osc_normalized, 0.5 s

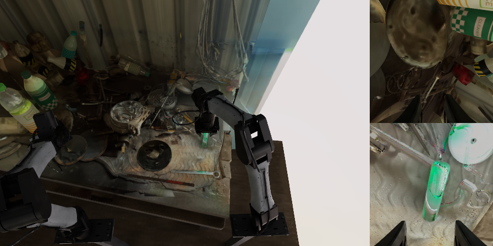R 377 -153 78, 0 2 -100, -3 -100 -2, 44. L 382 469 156, 69 36 -63, 47 44 77, 22. Camera -149 -49 940, 56 -1 -83, -3 -100 -1

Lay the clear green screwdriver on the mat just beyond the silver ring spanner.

[0.017, -0.006, -0.074, -0.006, 0.007, -0.196, 0.11, 0.000, 0.000, 0.000, 0.000, 0.000, 0.000, 0.55]
